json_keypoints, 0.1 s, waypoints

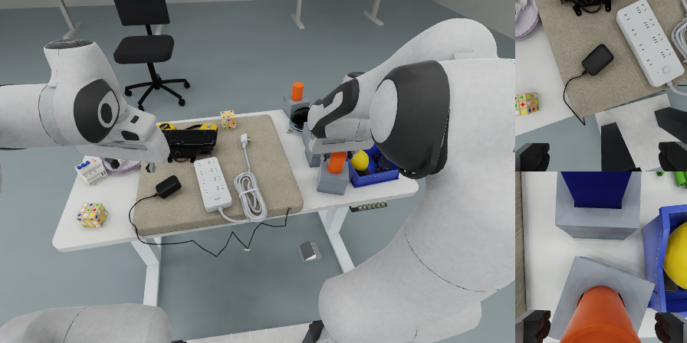R 488 -342 128, 0 0 -100, 0 -100 0, 78. L 360 240 283, 3 -1 -100, -26 -96 0, 78. Camera -119 -2 728, 69 -8 -72, -12 -99 0
{"right": {"points": [487.7, -341.9, 248.1, 487.5, -293.3, 127.9, 487.7, -391.3, 128.2]}, "left": {"points": [357.2, 240.8, 402.5, 347.5, 192.8, 282.4, 373.2, 287.4, 282.6]}}

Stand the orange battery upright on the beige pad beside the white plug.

{"right": {"points": [481.9, -341.0, 247.2, 482.1, -300.2, 127.1, 482.3, -382.0, 127.2]}, "left": {"points": [401.4, 234.7, 346.6, 378.2, 191.9, 226.5, 426.6, 277.1, 226.7]}}
